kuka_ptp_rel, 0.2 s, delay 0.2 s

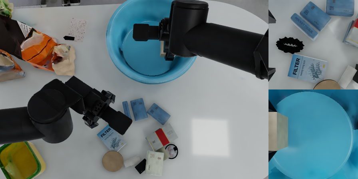R joints -85 -10 117 -63 -41 44 34, 562 -85 71, 19 0 -98, 98 -1 19, 58. L joints -52 52 -89 -127 -26 44 -68, 317 127 82, 4 -11 -99, -85 52 -9, 79. Camera 156 17 848, 30 2 -95, 5 -100 0

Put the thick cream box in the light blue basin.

R: PTP_REL {A1 0.20, A2 0.06, A3 0.02, A4 0.26, A5 0.01, A6 -0.08, A7 -0.04}
R: GRIP(54.1)
L: PTP_REL {A1 -0.22, A2 -0.28, A3 -0.39, A4 0.25, A5 -0.18, A6 -0.12, A7 0.00}
L: GRIP(66.2)
